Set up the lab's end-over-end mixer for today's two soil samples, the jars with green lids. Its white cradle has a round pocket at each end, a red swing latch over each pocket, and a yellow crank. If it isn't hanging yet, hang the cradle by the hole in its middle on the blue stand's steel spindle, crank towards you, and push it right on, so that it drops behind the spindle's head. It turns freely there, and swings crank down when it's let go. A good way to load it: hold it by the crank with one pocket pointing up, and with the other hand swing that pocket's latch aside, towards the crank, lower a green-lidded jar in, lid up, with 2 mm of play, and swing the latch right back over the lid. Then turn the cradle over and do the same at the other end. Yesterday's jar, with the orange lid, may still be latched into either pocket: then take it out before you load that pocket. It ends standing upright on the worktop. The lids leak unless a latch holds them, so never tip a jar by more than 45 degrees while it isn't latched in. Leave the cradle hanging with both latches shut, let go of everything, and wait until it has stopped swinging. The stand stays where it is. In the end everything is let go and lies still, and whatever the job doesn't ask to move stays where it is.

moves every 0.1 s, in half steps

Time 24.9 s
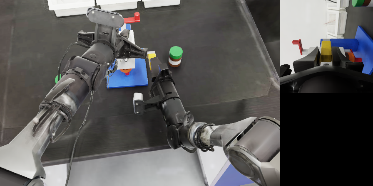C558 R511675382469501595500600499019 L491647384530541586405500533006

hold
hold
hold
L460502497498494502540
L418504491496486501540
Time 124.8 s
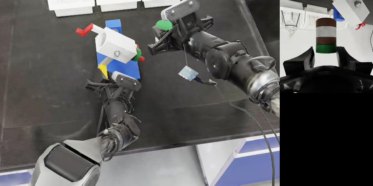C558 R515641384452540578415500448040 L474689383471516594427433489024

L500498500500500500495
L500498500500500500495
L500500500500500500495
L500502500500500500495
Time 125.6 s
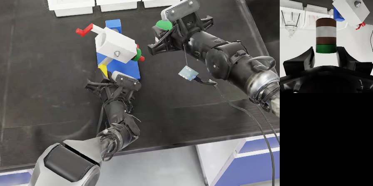C558 R516641384452540578415500448040 L474688383471516594427433488020

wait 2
L506506501500498486500
L514512502500498474500
L526518504501498450500
L538524505501498434500
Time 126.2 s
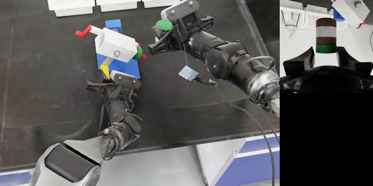C558 R516641384452540578415500448040 L476690384472520594418445487020

L545524508502498424500
L549520509503500420500
L551516509503502420500
L553510509503502420500
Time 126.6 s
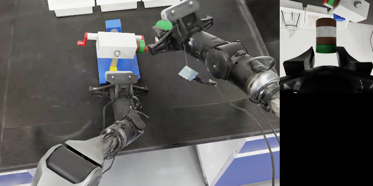C558 R516641384452540578415500448040 L482693385479528594404479485020

L555504508505504420500
L557496508507506420500
L555490508509506420500
L555484508509508420500
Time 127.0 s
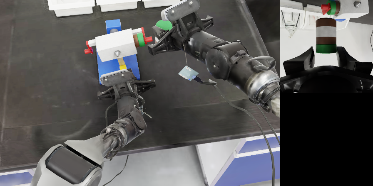C558 R516641384452540578415500448040 L491693386493530595405527485020

L553478507509508420500
L552472507509508420500
L548466505509510422500
L544462502509510422500
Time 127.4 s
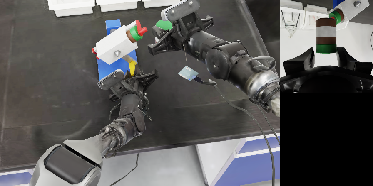C558 R516641384452540578415500448040 L499689387507524597426566489020

L534464501507508436500
L526468502507506448500
L514478500504504470500
L506486501502502486500
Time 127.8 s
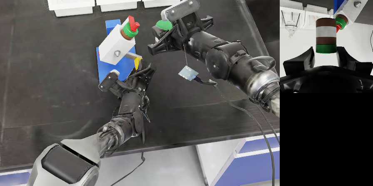C558 R516641384452540578415500448040 L502685388515519597446584492020

L502492500
L500492500
L500494500
L500494500
L500494500
L500494500
L500494500
L500494500
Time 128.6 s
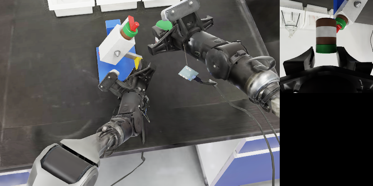C558 R516641384452540578415500448040 L502685388515519597446584492020

L500496500
L500496500
L500496500
hold
L500496500
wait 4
L505498497502502498490
L509498491502504498490
L512498487502506500490
